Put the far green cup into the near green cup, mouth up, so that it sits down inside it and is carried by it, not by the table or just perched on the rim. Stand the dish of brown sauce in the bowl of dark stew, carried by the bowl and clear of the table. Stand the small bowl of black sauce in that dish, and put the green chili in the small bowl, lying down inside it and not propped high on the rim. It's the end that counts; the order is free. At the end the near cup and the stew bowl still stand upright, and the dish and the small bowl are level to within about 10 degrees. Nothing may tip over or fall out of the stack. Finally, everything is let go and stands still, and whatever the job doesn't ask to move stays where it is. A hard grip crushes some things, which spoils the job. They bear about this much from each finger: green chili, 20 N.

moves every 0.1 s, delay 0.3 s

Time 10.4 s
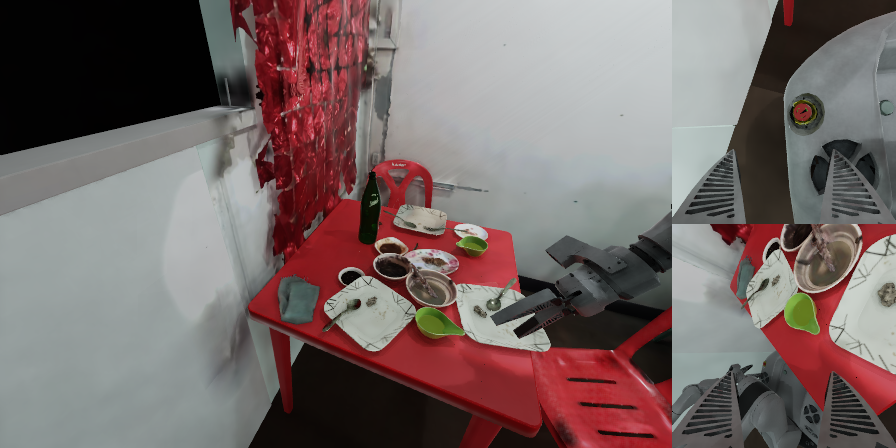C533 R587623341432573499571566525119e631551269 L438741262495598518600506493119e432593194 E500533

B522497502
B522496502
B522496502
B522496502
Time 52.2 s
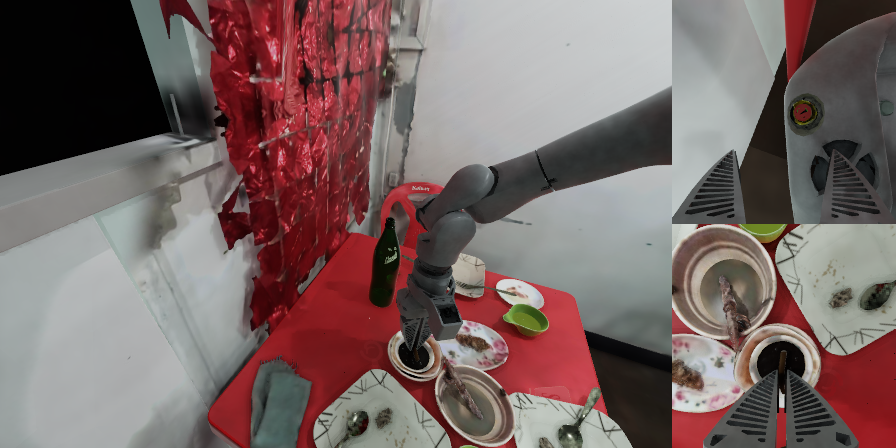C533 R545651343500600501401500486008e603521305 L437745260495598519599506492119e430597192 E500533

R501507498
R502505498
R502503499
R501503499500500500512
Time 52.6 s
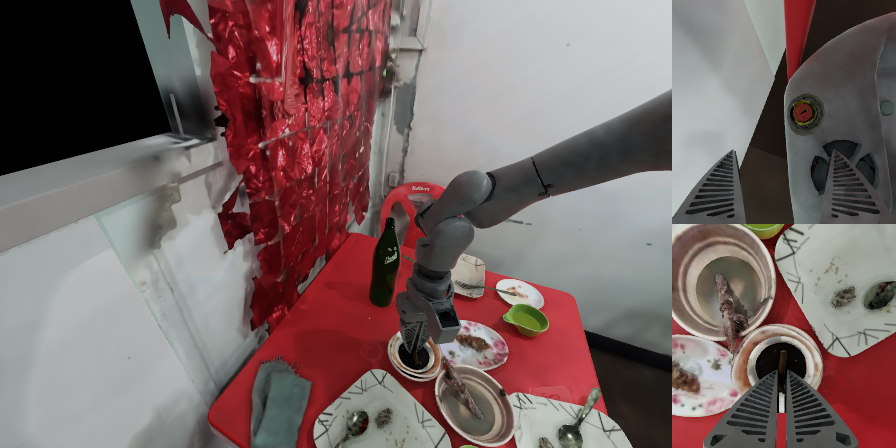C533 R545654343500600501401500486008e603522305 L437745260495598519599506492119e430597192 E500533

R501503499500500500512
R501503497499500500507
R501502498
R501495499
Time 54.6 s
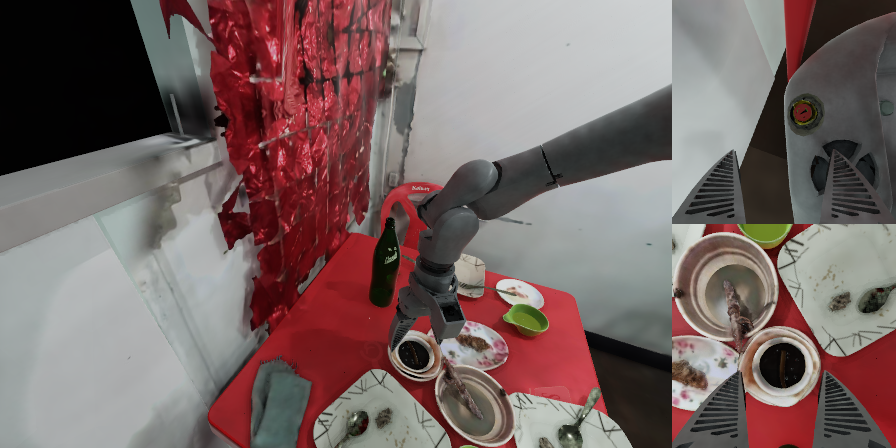C533 R546649342500600501401500486101e604519304 L437745260495598519599506492119e430597192 E500533

R515501519500514501500e506505497
R534503537501527501500e511510494
R557507548501538500500e516515490
R578509550500547500500e520519487
R596510544500553500500e522520484
R609510532499555500500e522521481
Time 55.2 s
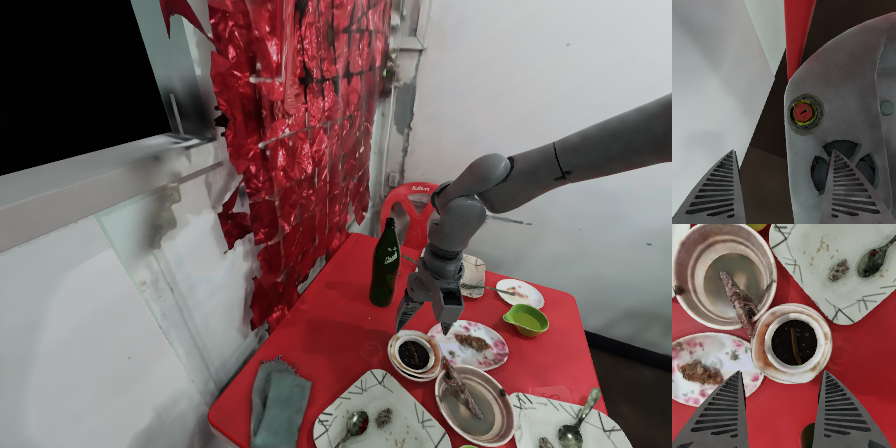C533 R554648353499600503401499512101e607521302 L437745260495598519599506492119e430597192 E500533

R615509518498554500500e521521480
R611508503498550500500e518519481
R597507492498543500500e515516482
R575505488498533500500e511512486
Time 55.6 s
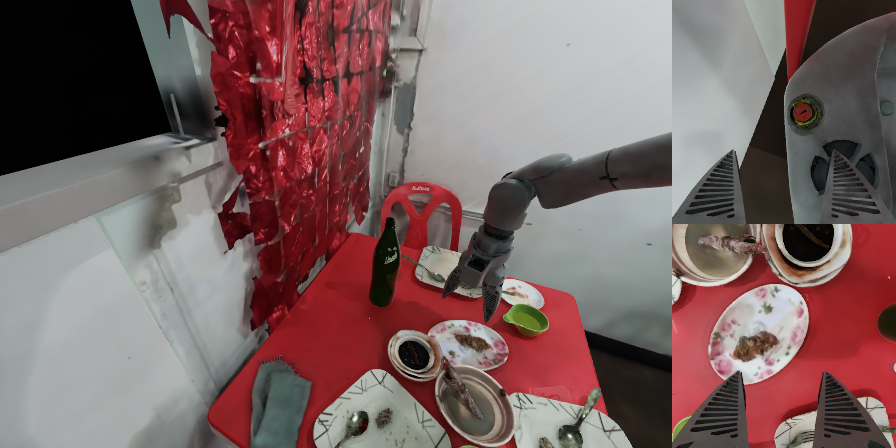C533 R592650370500600503435498576101e615528296 L437745260495598519599506492119e430597192 E500533

R547506488499520500500e507508491
R521505492499508499500e503504496
R505504495
R501504497
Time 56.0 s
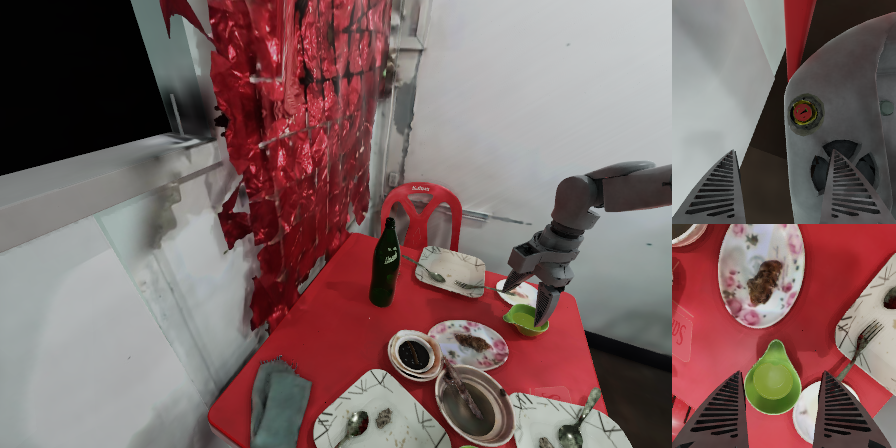C533 R625650369500600501484499599101e621533290 L437745260495598519599506492119e430597192 E500533

R500504497
R500503498
R500503498
R500502498
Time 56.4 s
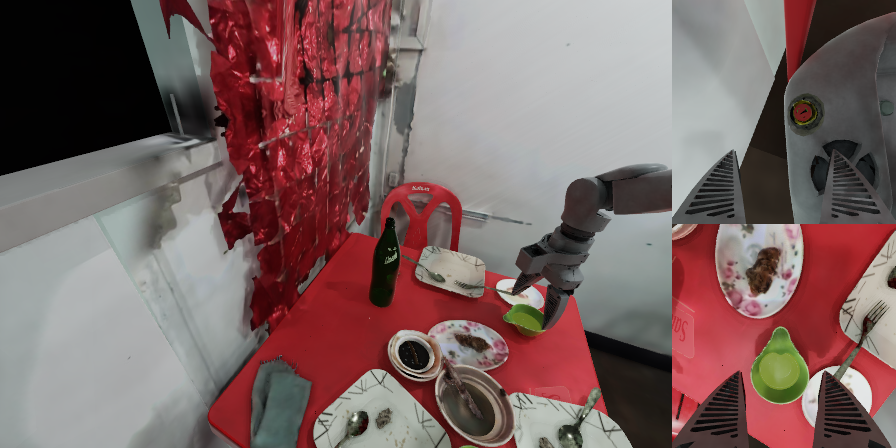C533 R629651368500600501488499599101e621533288 L437745260495598519599506492119e430597192 E500533

R500502499
hold
hold
hold
hold
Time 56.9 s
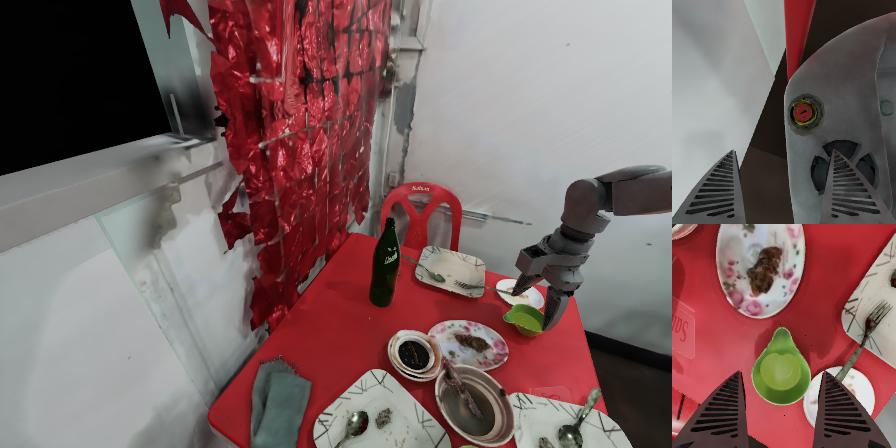C533 R629652367500600500488500599101e621534289 L437745260495598519599506492119e430597192 E500533

R503503500
R505505499500501500500
R503508499
R501510500
R499511500
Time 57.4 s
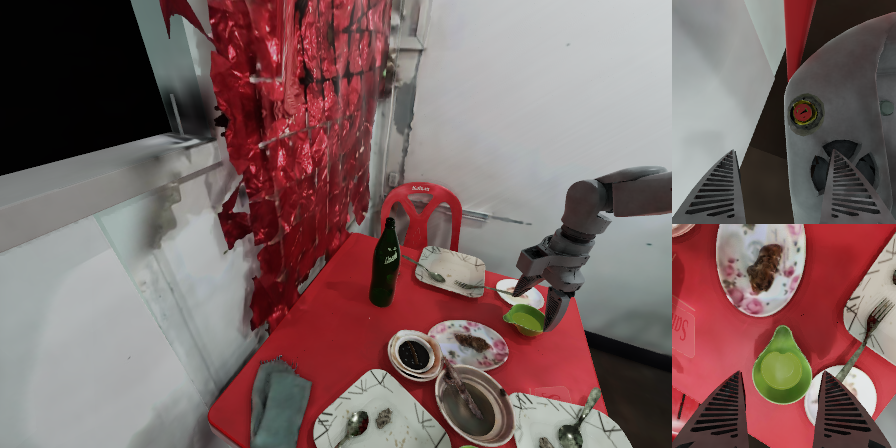C533 R630652367501600500489500599101e621534289 L437745260495598519599506492119e430597192 E500533

R499511500
R498509500
R498508500
R498504500500500501495
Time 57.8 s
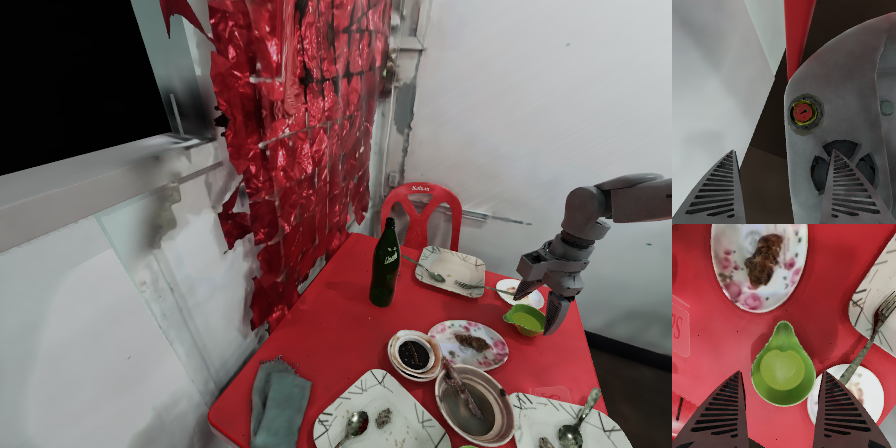C533 R631656367501600500489500599101e621536289 L437745260495598519599506492119e430597192 E500533

R498502500500500501495
R498501500500500501491
R498500500500500501491
R498500500500500500491
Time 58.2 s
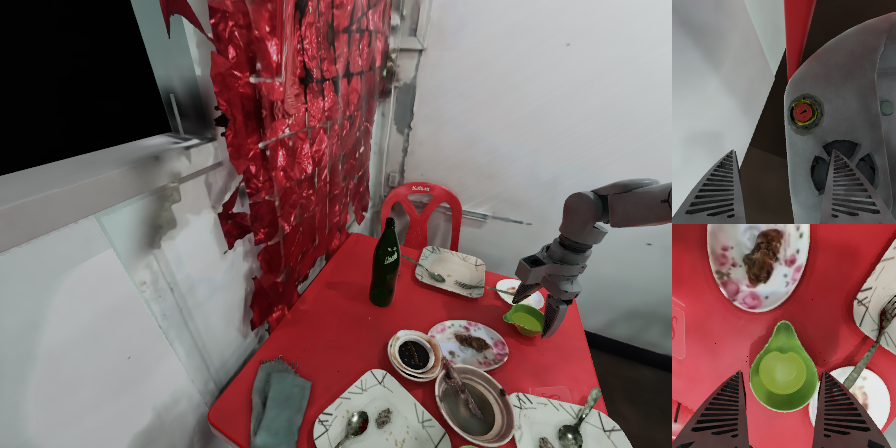C533 R631658367501600500489500599098e620538290 L437745260495598519599506492119e430597192 E500533

R499500500500500500491
R499500500500500500495
R499500500500500500495
R499497500500500500495
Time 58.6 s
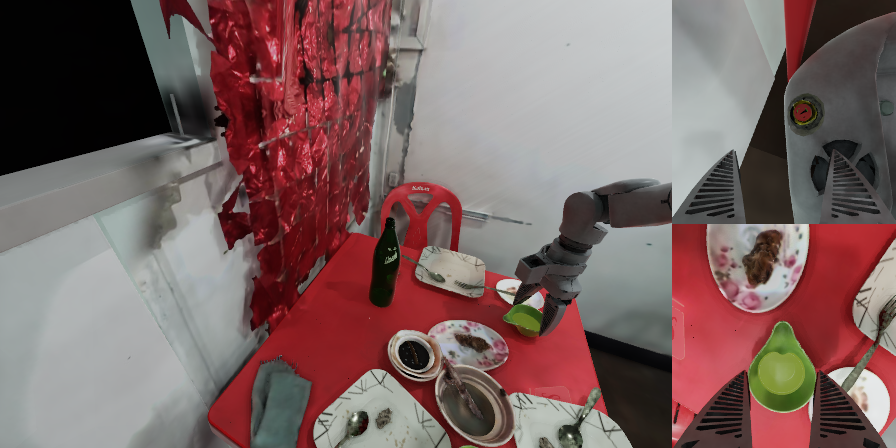C533 R631658367500600500489500599088e620538290 L437745260495598519599506492119e430597192 E500533

R499494500500500500506
R501489501
R503485501
R503484501
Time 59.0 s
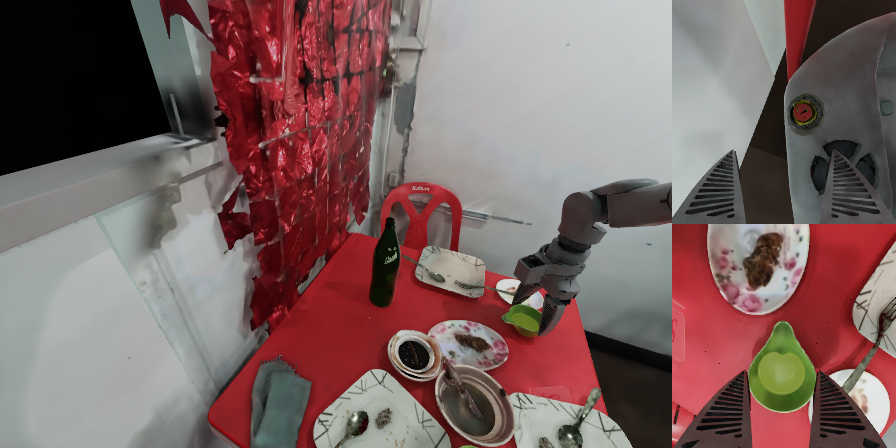C533 R630658367500600500489500599088e620537290 L437745260495598519599506492119e430597192 E500533

R503483501
R503483502
R503483502
R503489501
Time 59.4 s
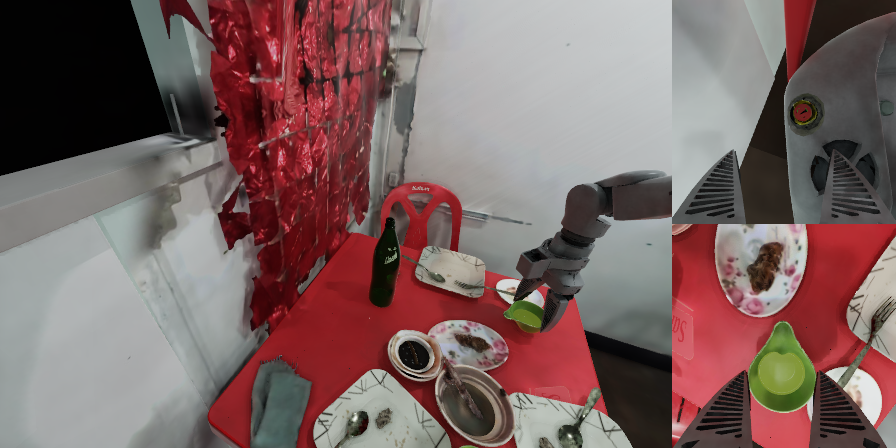C533 R629653366500600500489500599088e621535289 L437745260495598519599506492119e430597192 E500533

R503495501
R503498500
R503499500
R503499500
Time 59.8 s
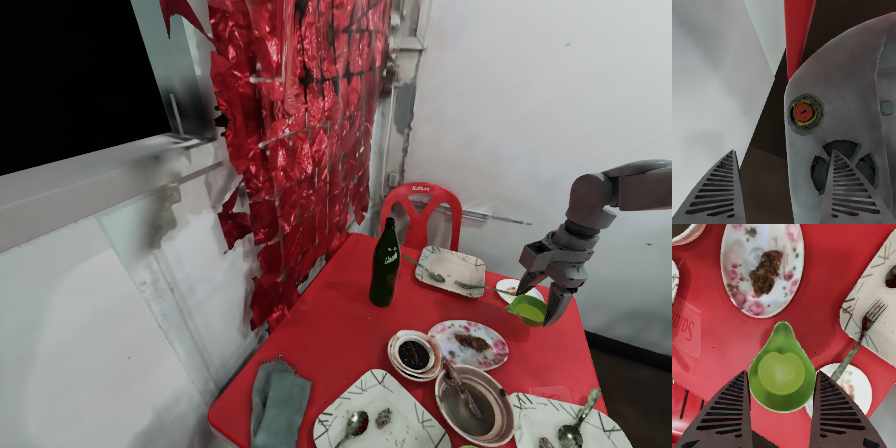C533 R629649367500600500489500599088e622532288 L437745260495598519599506492119e430597192 E500533

R504499500
R503499500
hold
hold
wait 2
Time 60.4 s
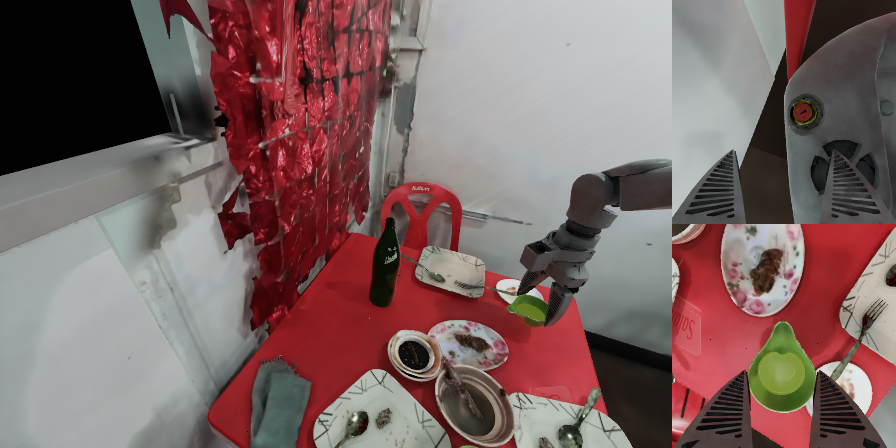C533 R630648367500600500489500599088e622532287 L437745260495598519599506492119e430597192 E500533

R498500498500498500500e501500499
R493500490499492500500e503497495
R483499480498484501500e507493490
R473497472497476502500e509491485
R464495466497469502500e511490480
R457494461498465503500e512490476
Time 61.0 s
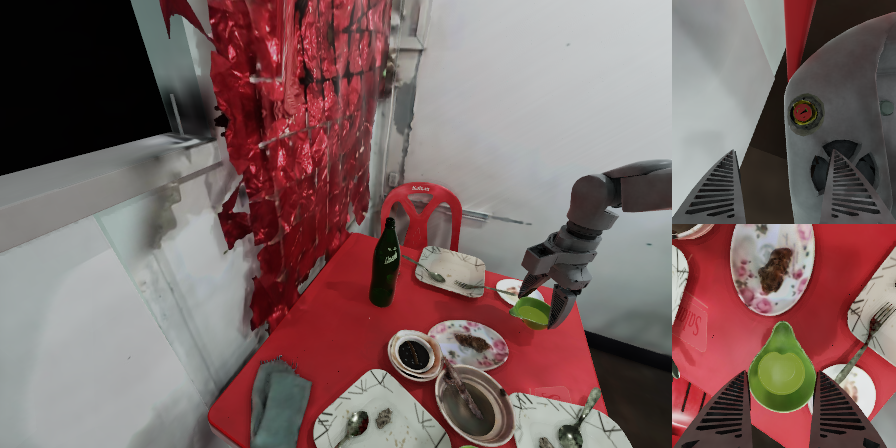C533 R629648363501600499482502598088e623531286 L437745260495598519599506492119e430597192 E500533

R451491458499463504500e513491473
R448489460501462504500e512494473
R447488463502462504500e510497474
R451487467503465504500e508500477
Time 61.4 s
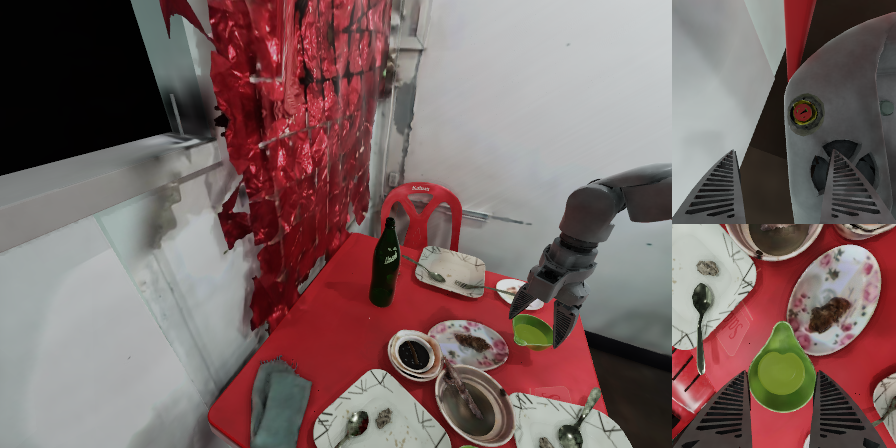C533 R617647348502600494441506581088e627528278 L437745260495598519599506492119e430597192 E500533

R458488473503470503500e506502480
R466489481503477503500e504503486
R479493488502486502500e502502491
R489496495501494501500e501501496
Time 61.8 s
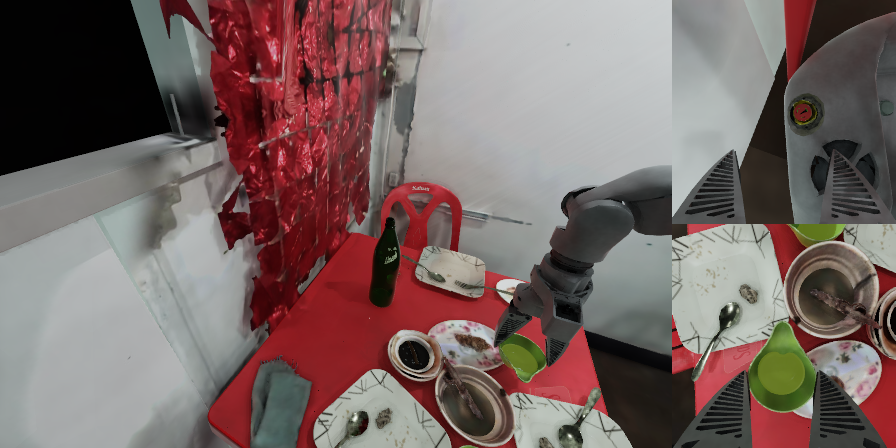C533 R599644333502600498409502541088e631527268 L437745260495598519599506492119e430597192 E500533

R495498499
R498499500
hold
hold
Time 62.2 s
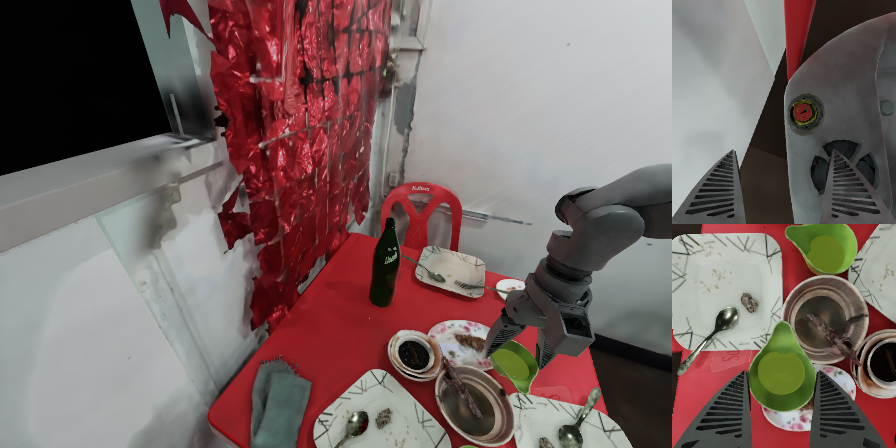C533 R592642329500600500403500526088e632527265 L437745260495598519599506492119e430597192 E500533

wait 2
R494501498500496500500e500499502
R481501493501486499500e498495508
R463502483501472498500e495489516
R448503471501461497500e491486524
R441505455500454497500e488484529
R440507440497451499500e485485531
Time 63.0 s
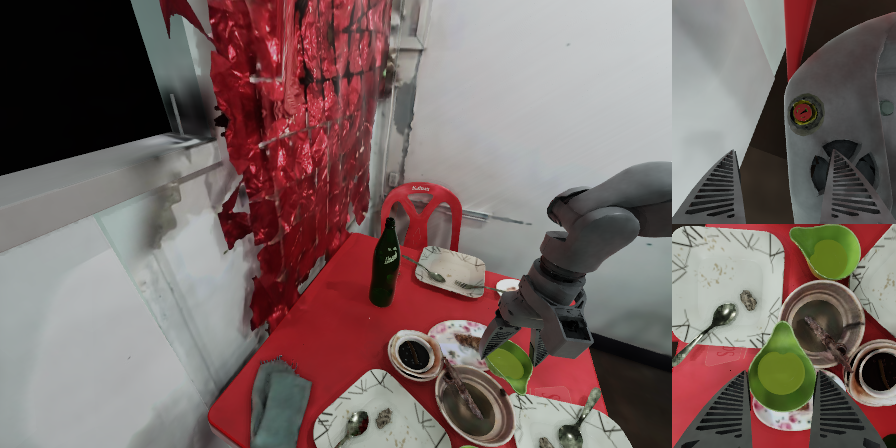C533 R587641328501600503401501511088e631526267 L437745260495598519599506492119e430597192 E500533

R446506431496451500500e483487532
R459506428495456500500e483490529
R471504437495464500500e485494524
R485502457496478500500e490497515
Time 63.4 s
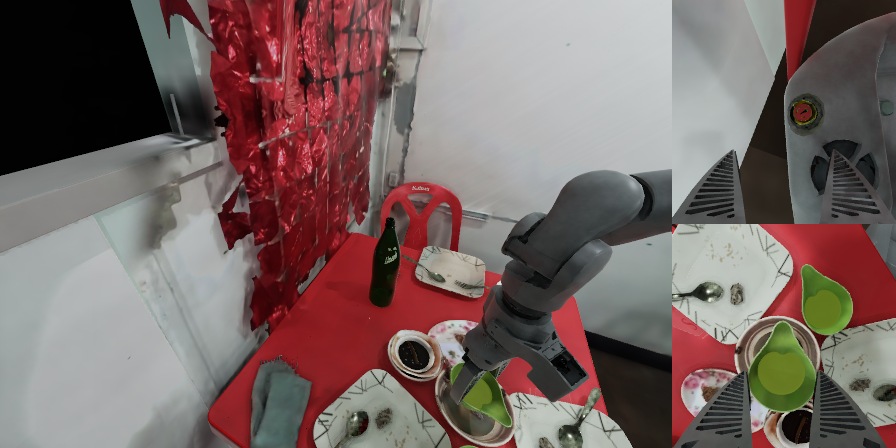C533 R564642312501600505414504449088e627520277 L437745260495598519599506492119e430597192 E500533

R495502478497491500500e496499506
R499501493
R500501498
hold
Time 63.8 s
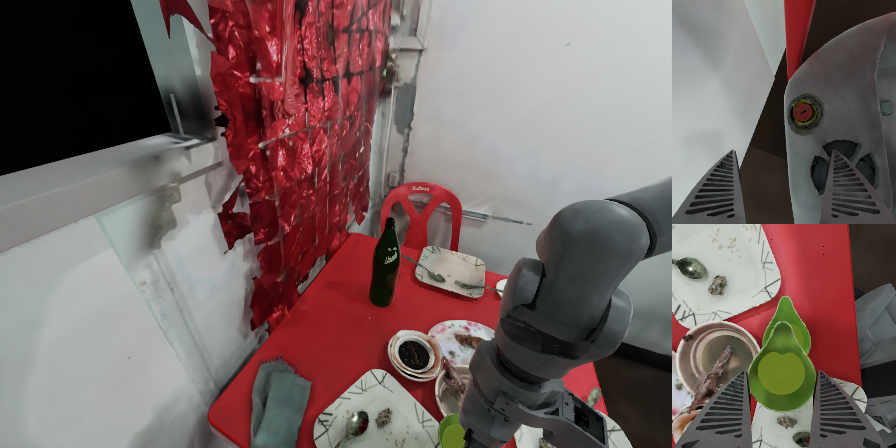C533 R554643292500600501442501418088e622517285 L437745260495598519599506492119e430597192 E500533

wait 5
R505501496
R509501493
R510501491
R510501493
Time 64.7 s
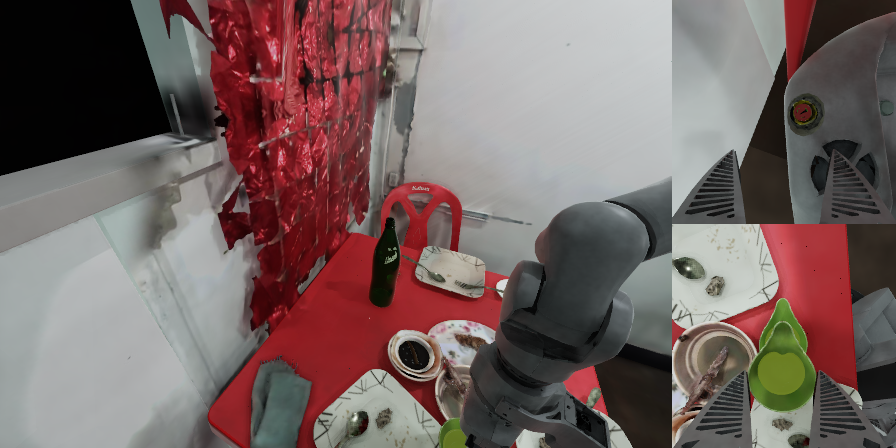C533 R554643291500600500443500418088e622518285 L437745260495598519599506492119e430597192 E500533

R510504494
R509506495
R506508496
R504510496
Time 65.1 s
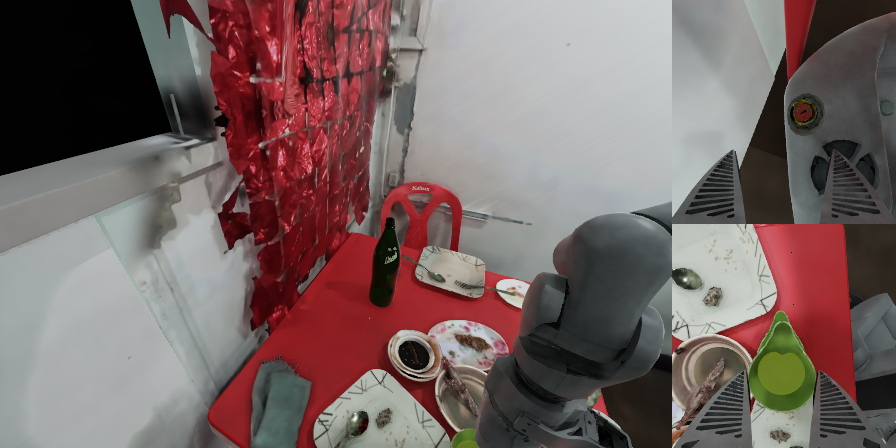C533 R558644287500600499443500418088e625520280 L437745260495598519599506492119e430597192 E500533

R502513496e504516494
R500513496e503517496
R500510496
R500507498
